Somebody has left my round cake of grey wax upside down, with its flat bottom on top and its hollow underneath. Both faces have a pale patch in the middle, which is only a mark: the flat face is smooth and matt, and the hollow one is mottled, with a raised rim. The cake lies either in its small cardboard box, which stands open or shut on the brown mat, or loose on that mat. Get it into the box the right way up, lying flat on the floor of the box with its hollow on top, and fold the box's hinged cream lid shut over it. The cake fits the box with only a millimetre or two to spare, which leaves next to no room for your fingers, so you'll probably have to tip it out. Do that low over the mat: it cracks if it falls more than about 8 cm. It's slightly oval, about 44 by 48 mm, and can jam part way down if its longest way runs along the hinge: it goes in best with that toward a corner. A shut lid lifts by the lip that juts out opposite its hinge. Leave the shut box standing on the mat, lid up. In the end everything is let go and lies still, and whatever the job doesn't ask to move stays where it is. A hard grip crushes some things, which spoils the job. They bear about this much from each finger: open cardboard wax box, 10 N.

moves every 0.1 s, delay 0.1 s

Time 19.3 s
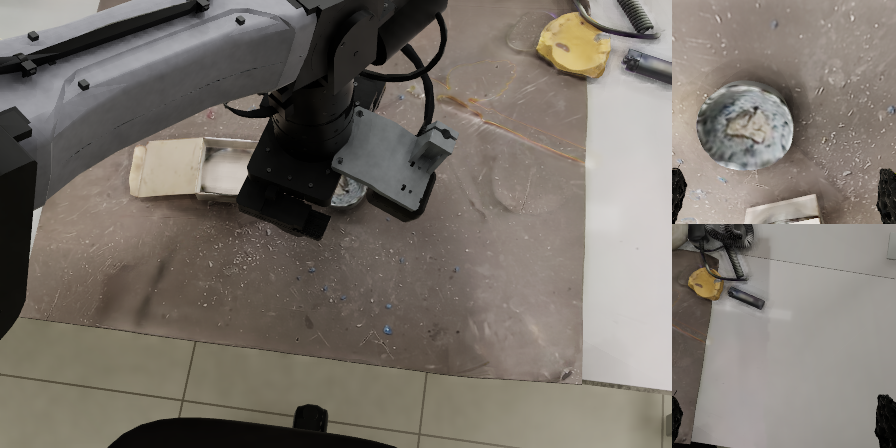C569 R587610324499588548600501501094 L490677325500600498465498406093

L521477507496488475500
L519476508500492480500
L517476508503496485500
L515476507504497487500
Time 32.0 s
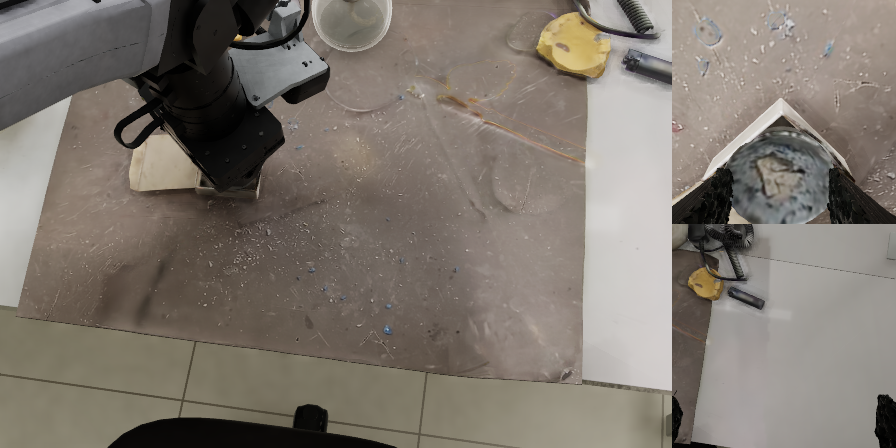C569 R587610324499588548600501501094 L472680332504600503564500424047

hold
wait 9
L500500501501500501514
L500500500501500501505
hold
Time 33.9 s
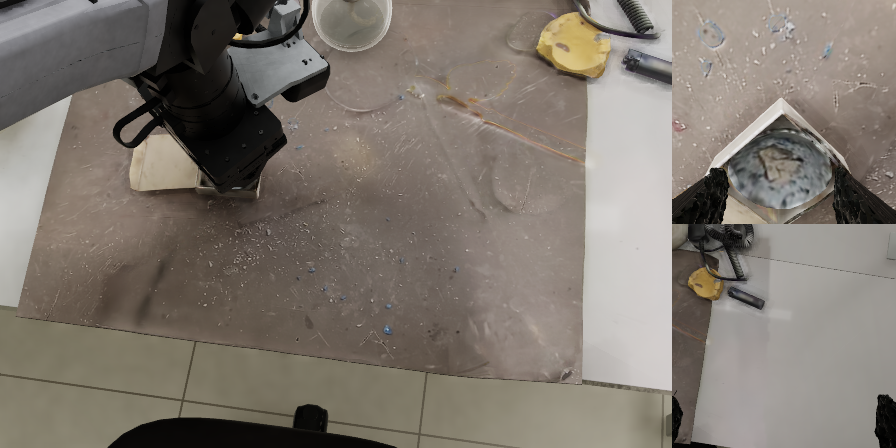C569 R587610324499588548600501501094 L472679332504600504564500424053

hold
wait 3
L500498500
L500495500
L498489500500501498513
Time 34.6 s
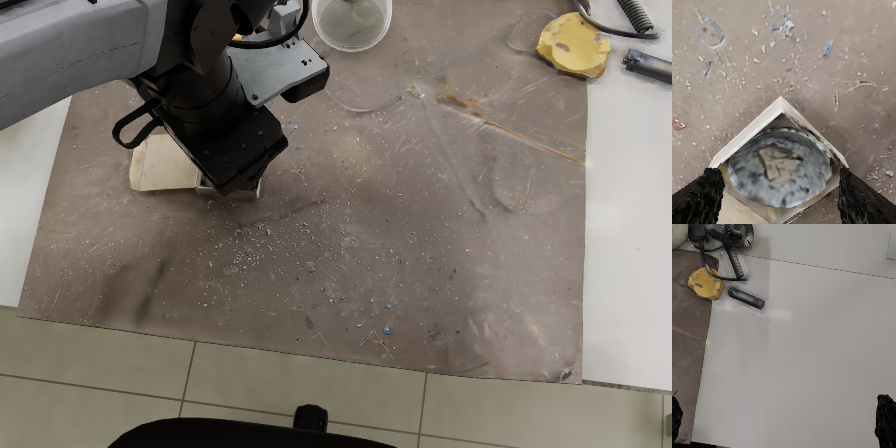C569 R587610324499588548600501501094 L472679332504600504564500424057

L497482501501503496513
L495484501502508491510
L491489500503513487500
L490497499503517484505
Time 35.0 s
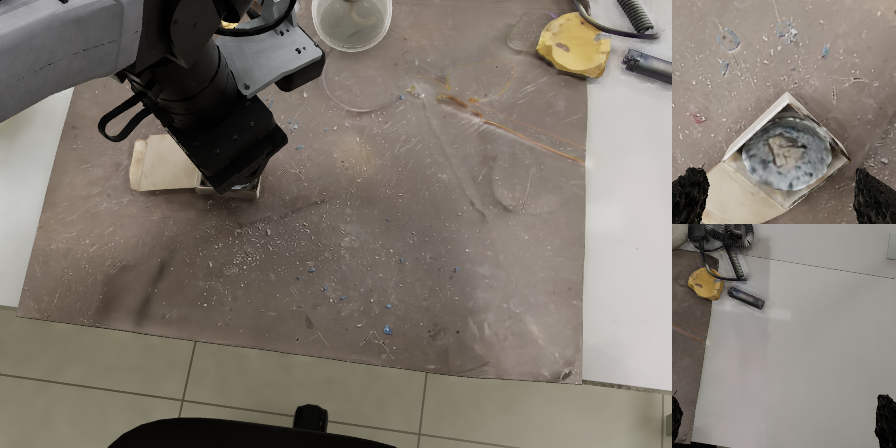C569 R587610324499588548600501501094 L470674332509599507561500421073

L494499501504520481500
L500498504505522479500
L503496506507523477500
L504495506507523476506
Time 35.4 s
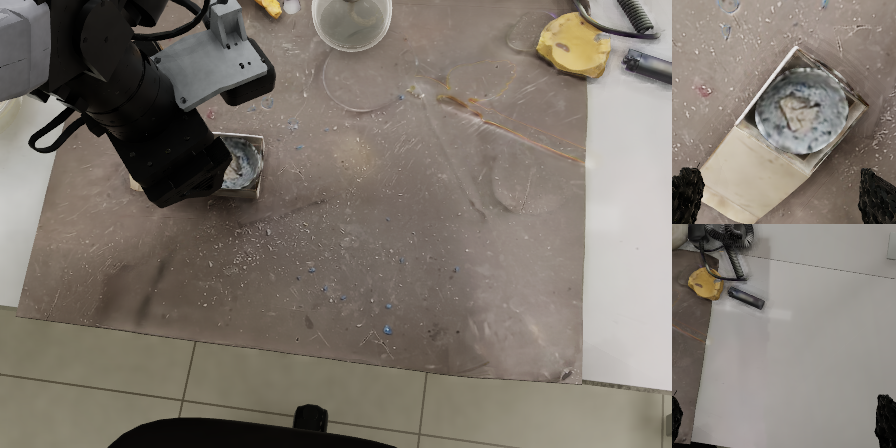C569 R587610324499588548600501501094 L464675331525597508549494413076

L504495505508523475506
L504494504508524475506
L503493503508524475500
L504491503509524475505
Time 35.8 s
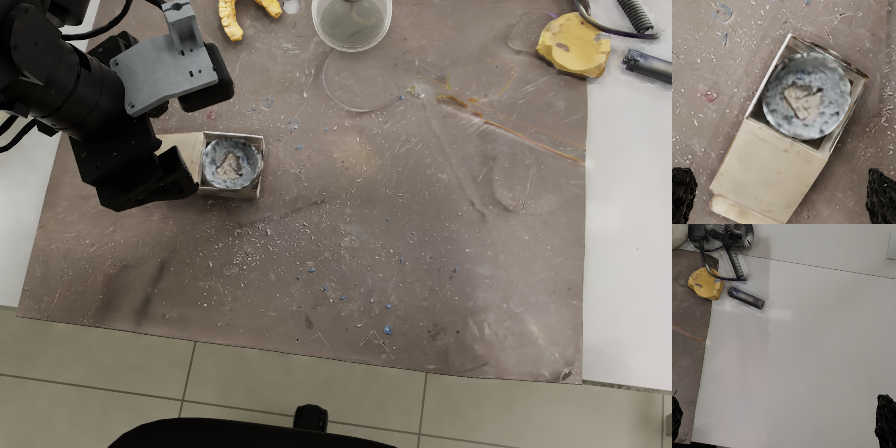C569 R587610324499588548600501501094 L461676332542591507534492406084

L503492501508524475500
L506496498505519480500
L506499496504518481500
L505503494501518482500
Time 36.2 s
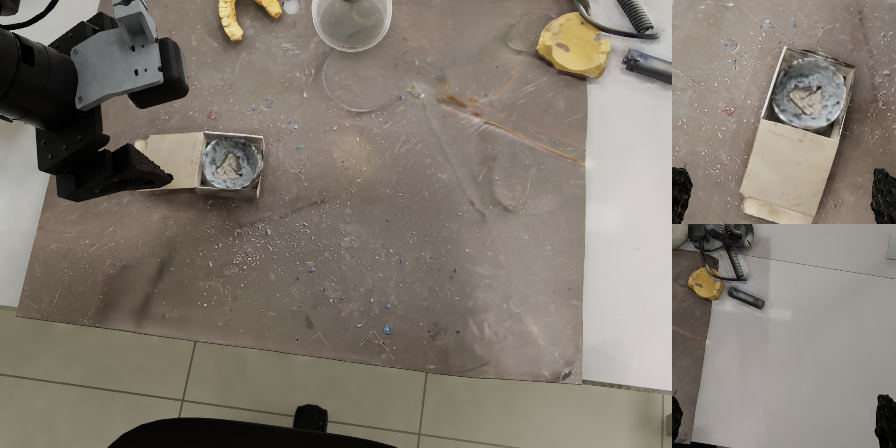C569 R587610324499588548600501501094 L459672334558581508517498401088

L503505495500516483500
L501503496500515482506
L501499497501516481506
L501496498501515481500
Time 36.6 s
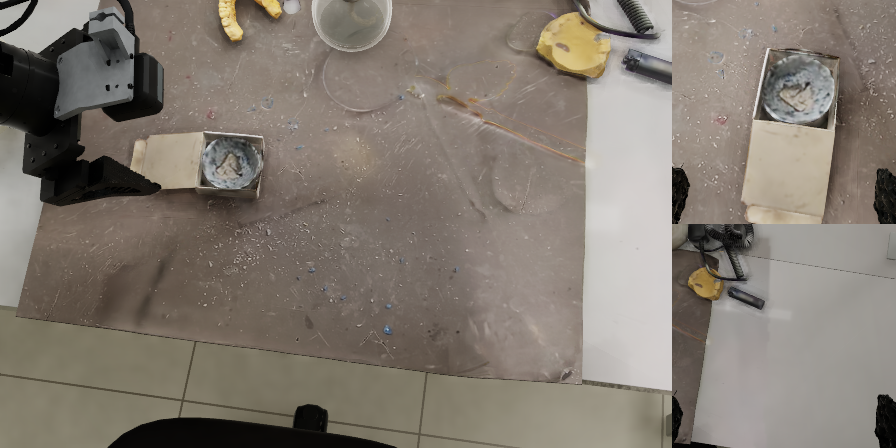C569 R587610324499588548600501501094 L457674334567574503503502400092

L503497497499511485500
L506497494497508488500
L508497494495505490500
L507498496494503492500
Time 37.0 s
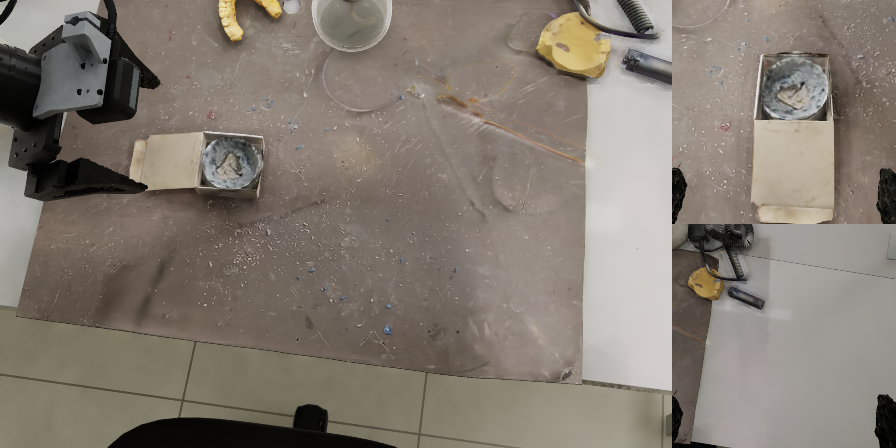C569 R587610324499588548600501501094 L457673334573568499493507400093

L506499496494502493500
L505500496493501493500
L505500496494500494500
L503499497496500496500
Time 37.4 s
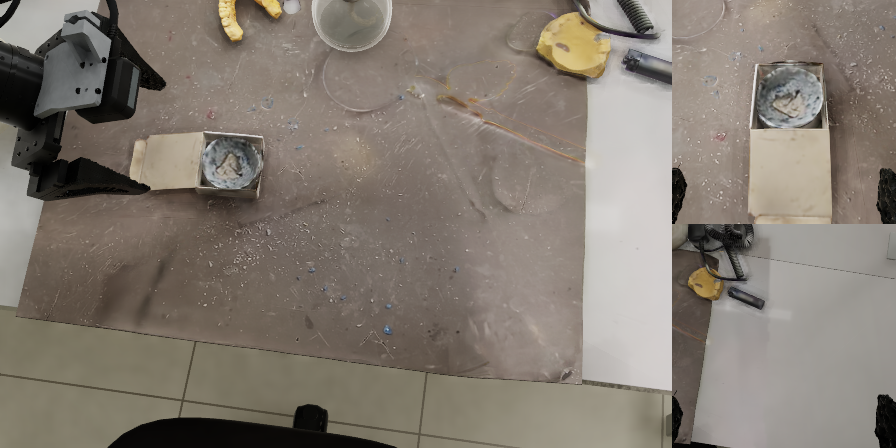C569 R587610324499588548600501501094 L458673333576565496491503400093

L502498499498500497500
hold
hold
hold
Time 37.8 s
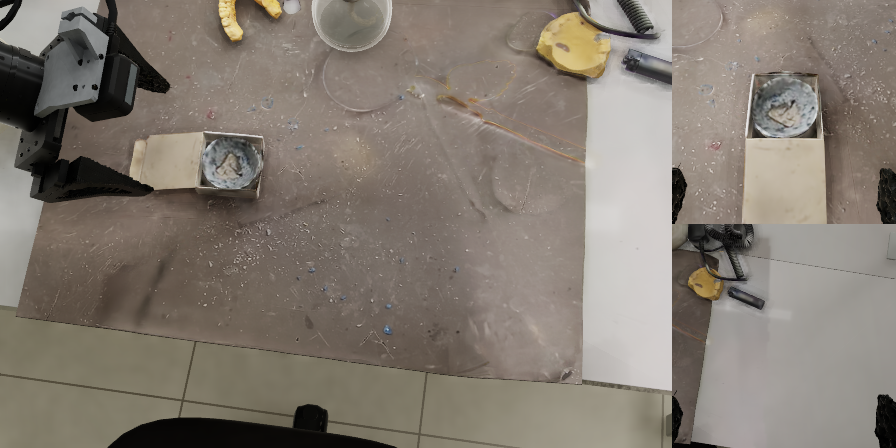C569 R587610324499588548600501501094 L458673333578563495491502400093

hold
hold
L500509500499500498495
L501515499498500496495
L501519499498500494500
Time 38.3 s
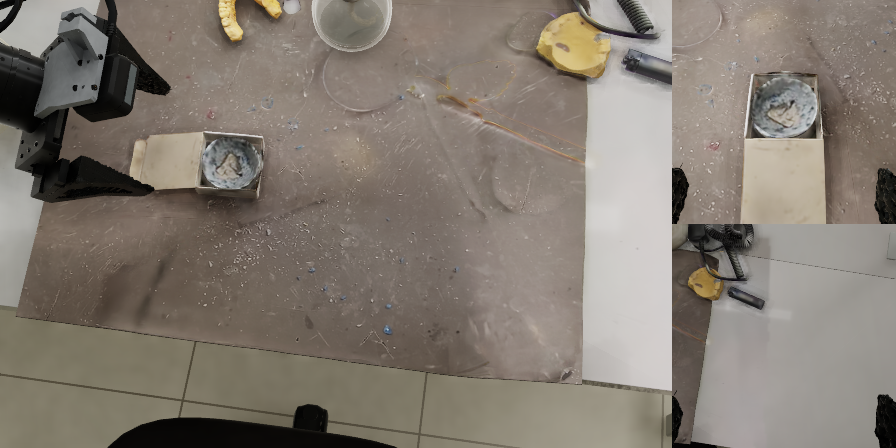C569 R587610324499588548600501501094 L458674333579561493492500400089

L501514500500500495500
L501511500502500496495
L502511499503500497495
L502513498502500498495
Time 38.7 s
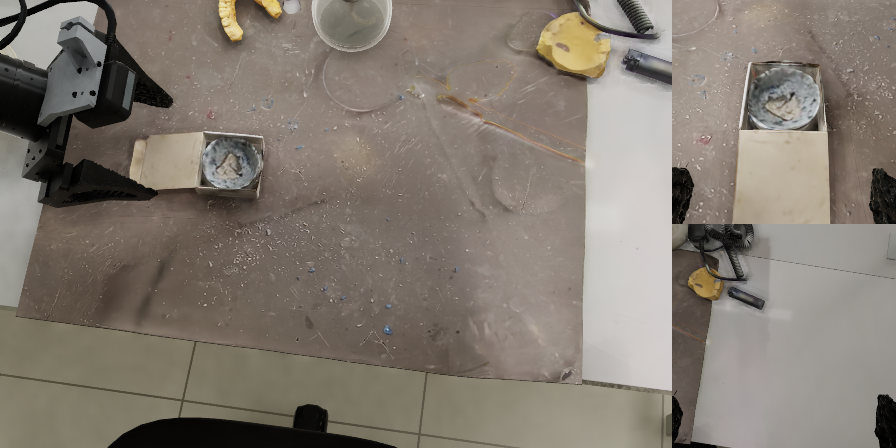C569 R587610324499588548600501501094 L458677333581558493492499400085

L501513498501500498495
L501513499502500499495
L501513499502500499495
L501513498502500499495
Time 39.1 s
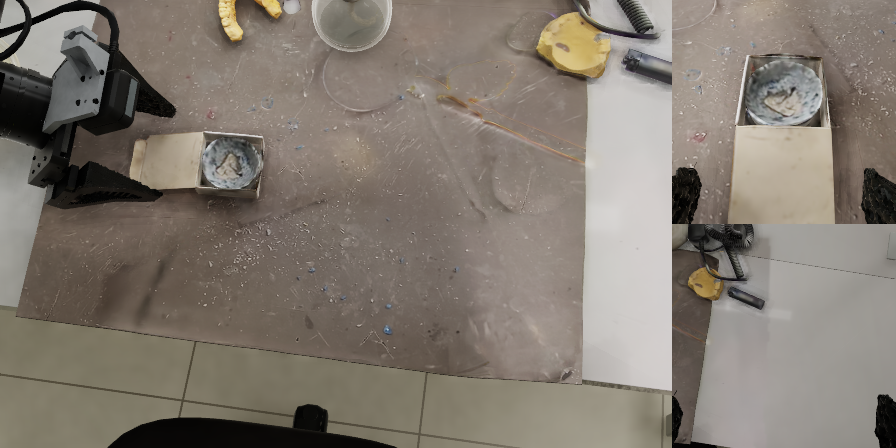C569 R587610324499588548600501501094 L459680333582557493492499400077

L500510498501500500495
L500508498
L500505498502500500495
L500505498502500500495
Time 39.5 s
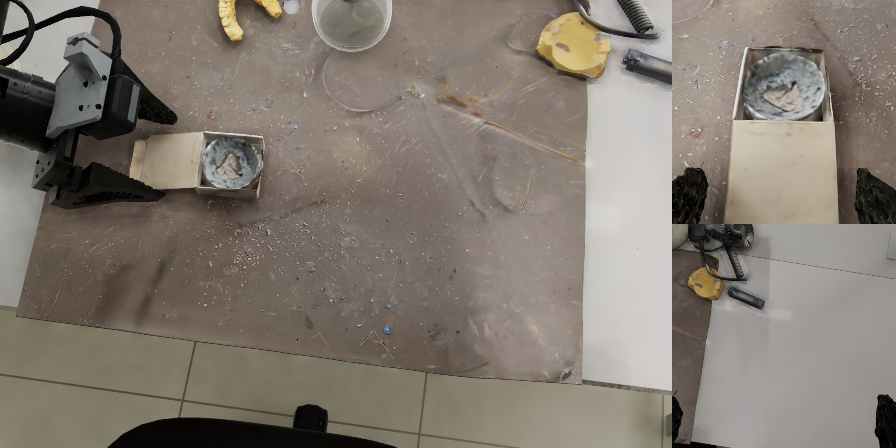C569 R587610324499588548600501501094 L459681333582557493492499400071

L500505498501500500495
L500505498501500500495
L500504498501500500495
L500503499501500500495
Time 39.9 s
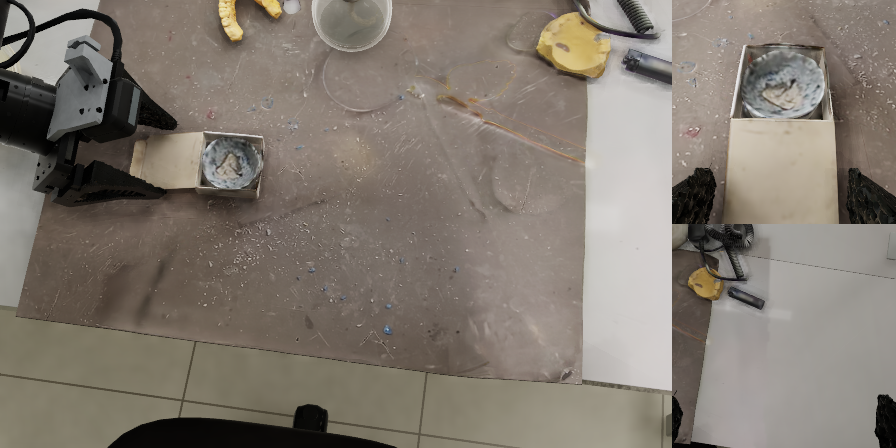C569 R587610324499588548600501501094 L459682333582557493492500400063

L500501500501500500495
L500500501501500500495
L500500500500500500495
L500500499500500500495
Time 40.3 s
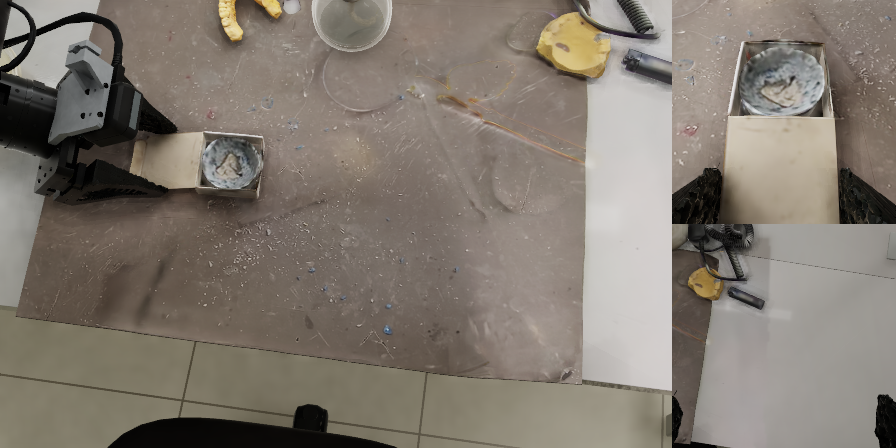C569 R587610324499588548600501501094 L459683333582557494492501400056

L500500499500500500495
hold
hold
hold
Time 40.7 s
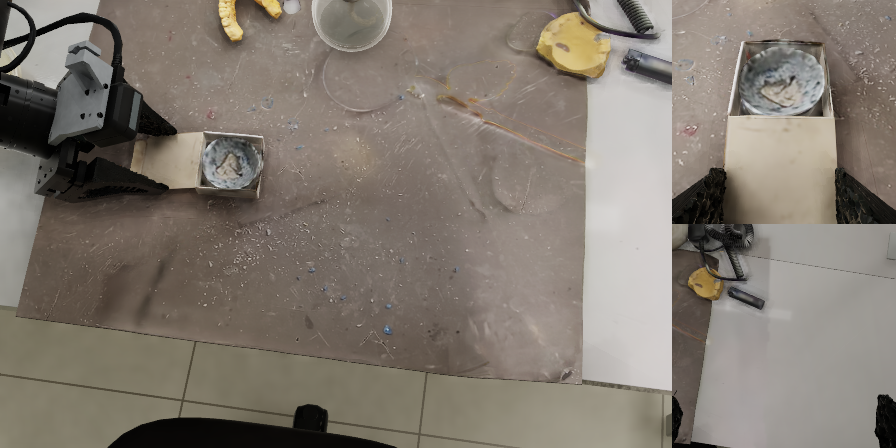C569 R587610324499588548600501501094 L459683333582557494492501400053

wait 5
L500498500
L499496500
L499493501500501505500
L499489501501502510500
L498486502502504518500
L496483503504505525500
L497482504505506529500
L497482504505505531500
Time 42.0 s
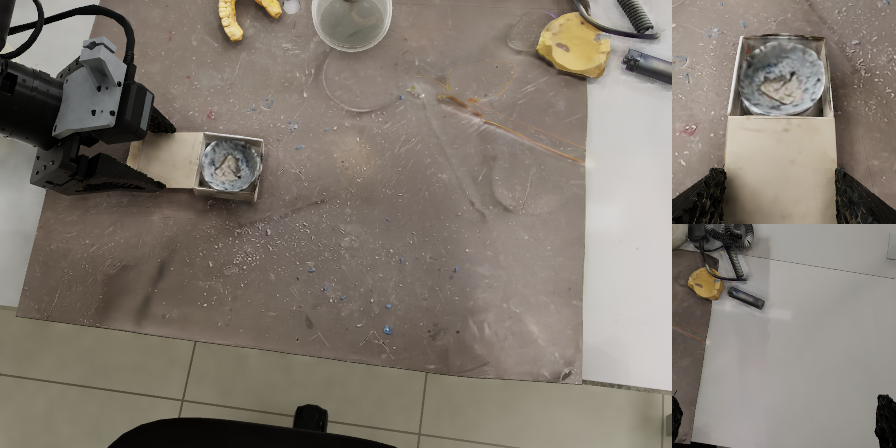C569 R587610324499588548600501501094 L459681333571570491486502401053

L495484504504503532500
L494486503505503532500
L493485503506502532500
L492484504507502532500
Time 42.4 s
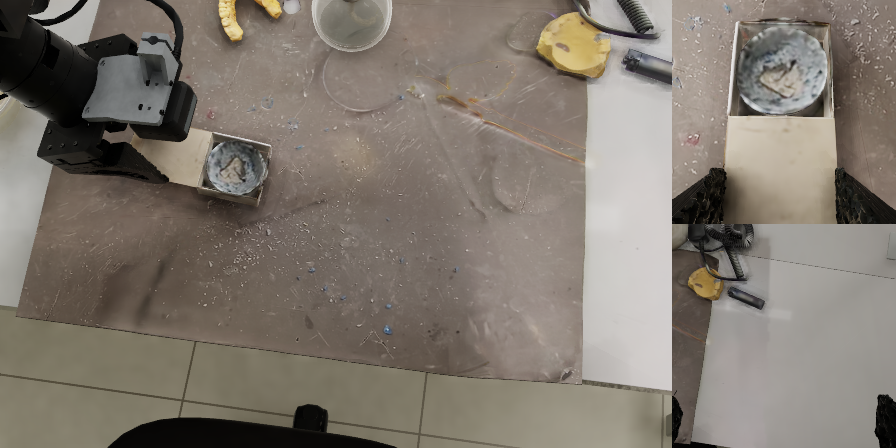C569 R587610324499588548600501501094 L460679333549587489478501403053

L492482505509502532500
L492481506510502531500
L492481506511502531500
L492481506512501531500
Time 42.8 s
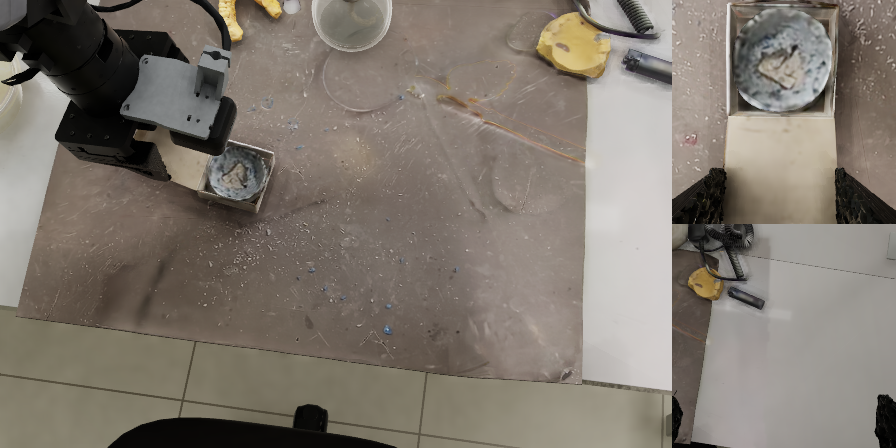C569 R587610324499588548600501501094 L460678333523597492470499404053

L493481505513501531500
L493481506513501531500
L493482507514501531500
L492484508515501531500
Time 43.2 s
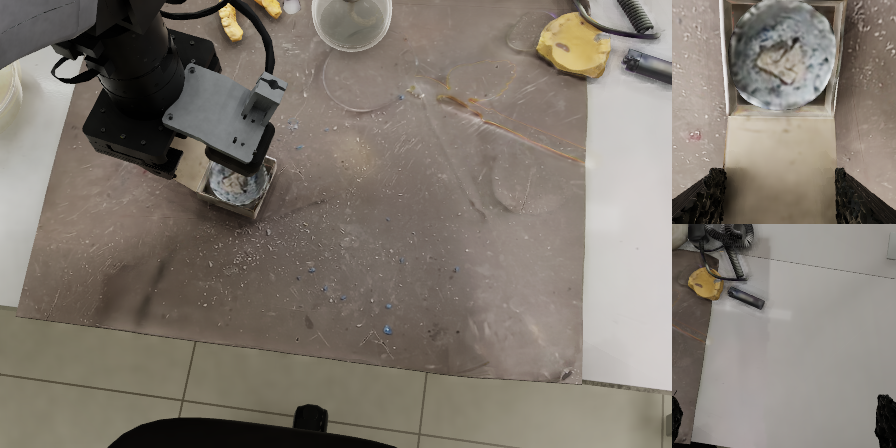C569 R587610324499588548600501501094 L462675333500600500465500406053

L491488506514501532500
L491490506514501532500
L492489507516502532500
L493487507517502532500
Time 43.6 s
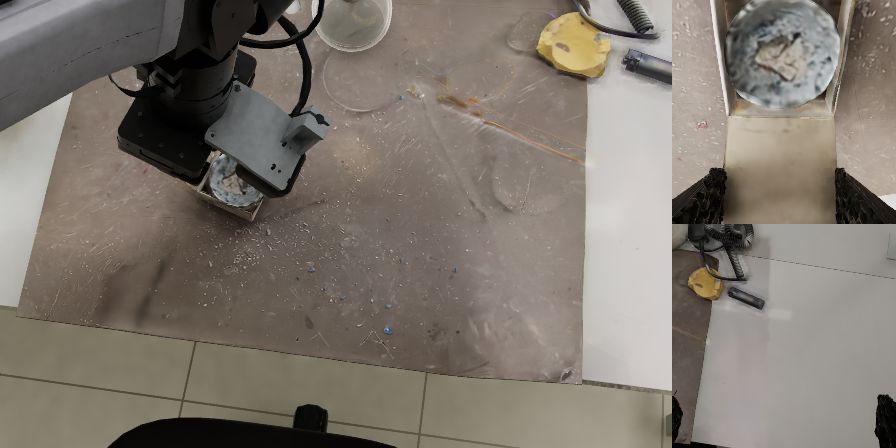C569 R587610324499588548600501501094 L463673333472595511459499409053

L494486507518503531500
L495485507519503531500
L494485507520503530500
L495485506521504530500
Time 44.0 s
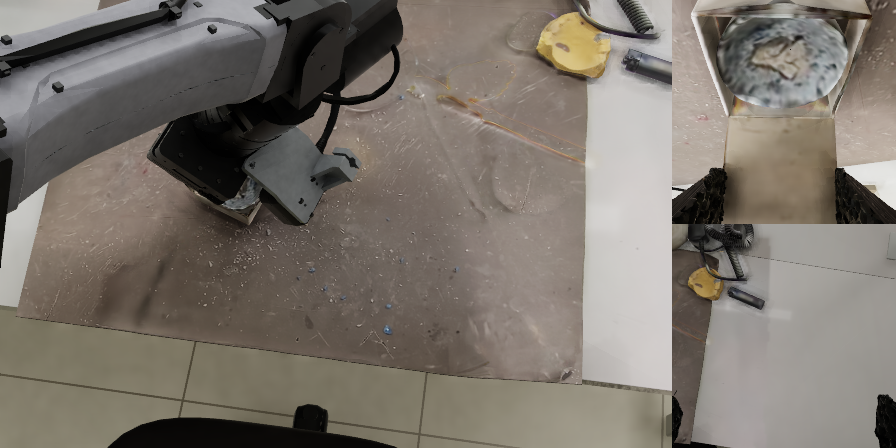C569 R587610324499588548600501501094 L464673332450583524454498411053

L494485507518503526500
L494486507516503522500
L494487507512502516500
L494488507509501511500
